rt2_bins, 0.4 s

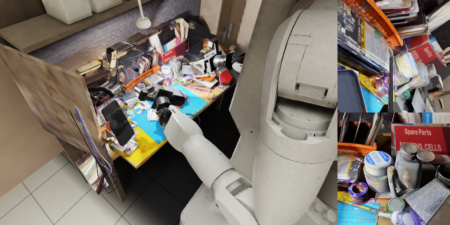R 444 -250 184, 93 -2 -37, -2 -100 -1, 89. L 514 -5 115, 79 -58 -19, -13 -47 88, 4. Camera 2 534 770, 43 -52 -74, -77 -64 0

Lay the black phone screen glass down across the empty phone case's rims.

0 128 128 128 128 128 128 3 134 126 110 112 154 131 255
